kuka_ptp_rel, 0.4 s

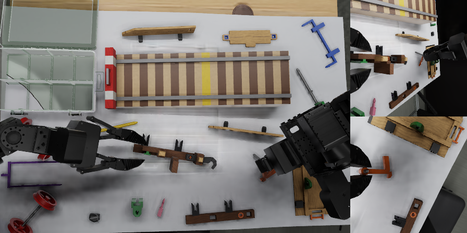R joints -54 -64 72 -107 29 -75 74, 236 -263 44, -23 2 -97, -42 90 12, 12. L joints -42 63 -77 -119 32 6 -38, 266 14 71, -15 -85 -50, -98 18 -1, 28. Camera 295 -1 699, 7 -10 -99, -1 -100 9

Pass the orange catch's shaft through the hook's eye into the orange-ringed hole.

R: PTP_REL {A1 -0.47, A2 -0.69, A3 0.04, A4 -0.89, A5 -1.46, A6 0.51, A7 0.97}
R: GRIP(0.0)
L: PTP_REL {A1 -1.20, A2 1.63, A3 0.82, A4 -3.03, A5 0.73, A6 2.93, A7 -0.16}
L: GRIP(28.3)
